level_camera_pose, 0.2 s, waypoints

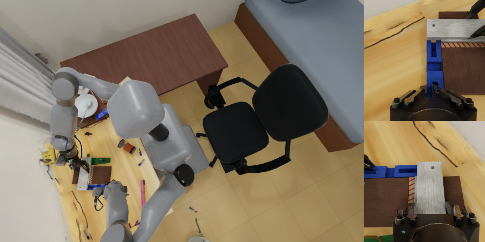R -620 1164 31, 1 87 -50, -100 1 0, 59. L -475 1180 -69, -50 87 0, -1 0 100, 11. Camera 1188, 0 95 31, 100 0 0
R345791258501587450400501500059 L381795233450587500499500600011

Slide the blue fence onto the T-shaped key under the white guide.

R345791258501586450400500499017 L379795233450586500499500600000
